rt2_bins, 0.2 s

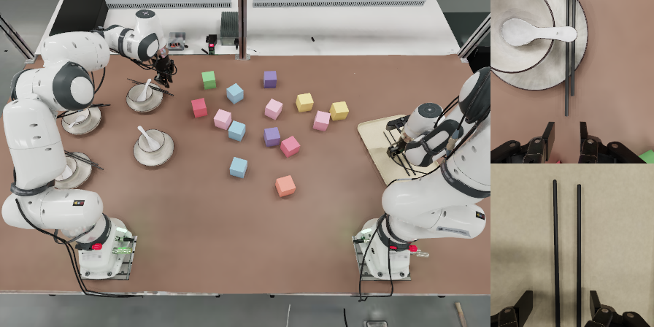R 365 -700 22, 5 -20 -98, 25 -95 21, 66. L 696 354 111, 0 0 -100, 93 -36 0, 29. Camera -242 -7 1119, 45 0 -89, 0 -100 0

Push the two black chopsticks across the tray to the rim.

0 128 128 128 128 128 128 59 128 128 128 128 128 128 167
